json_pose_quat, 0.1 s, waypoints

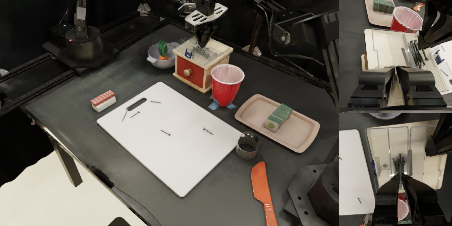R 181 60 143, 1 11 -99, 100 -8 0, 2. L 242 98 124, -42 -69 -58, -90 25 35, 0. Camera -473 -381 619, 52 47 -71, 67 -75 0
{"right": {"position": [0.181, 0.060, 0.143], "rotation": [0.037, -0.735, -0.676, -0.039], "gripper": 0.002}, "left": {"position": [0.242, 0.098, 0.124], "rotation": [0.439, 0.597, -0.659, 0.130], "gripper": 0.000}}

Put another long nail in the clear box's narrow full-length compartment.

{"right": {"position": [0.180, 0.059, 0.135], "rotation": [0.029, -0.733, -0.679, -0.030], "gripper": 0.000}, "left": {"position": [0.238, 0.100, 0.118], "rotation": [0.434, 0.601, -0.660, 0.116]}}
